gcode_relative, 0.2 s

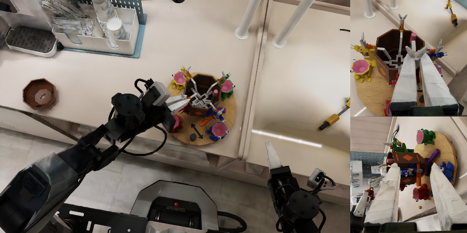R 322 -201 219, 91 25 -35, -25 -35 -90, 34. L 404 44 265, 63 -70 -34, -70 -70 13, 10. Camera 164 24 935, 27 5 -96, 17 -99 0

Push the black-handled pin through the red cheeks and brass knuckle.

T1 G91 G1 X8.7 Y-51.1 Z-26.4 A-9.4 B3.9 C-2.7 S34.7
T2 G91 G1 X4.9 Y3.5 Z-11.4 A3.8 B-4.6 C-0.5 S0.0
